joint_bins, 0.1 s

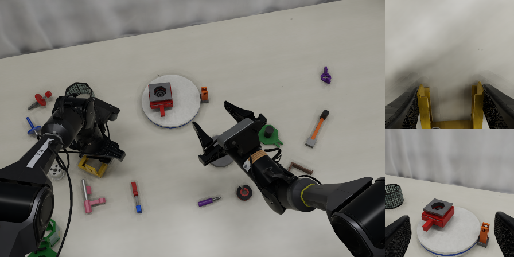R joints 25 106 -33 0 -57 0, 391 -88 160, 87 47 -17, 47 -88 0, 77. L joints -15 127 -86 -1 55 18, 399 186 21, -1 1 -100, -54 -84 0, 59. Camera -6 9 986, 42 -5 -91, -13 -99 0

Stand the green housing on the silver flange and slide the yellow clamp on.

129 127 127 127 130 126 199 128 128 128 128 128 128 47
